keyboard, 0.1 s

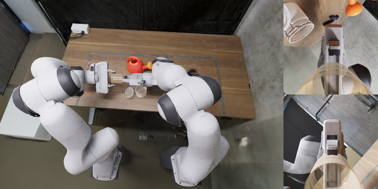R -105 902 485, -100 -1 6, 3 77 64, 78. L -179 904 488, 100 0 -6, 4 -64 77, 62. Camera 1100, 0 92 38, 100 0 0

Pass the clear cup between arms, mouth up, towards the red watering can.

R> a3 L> x2
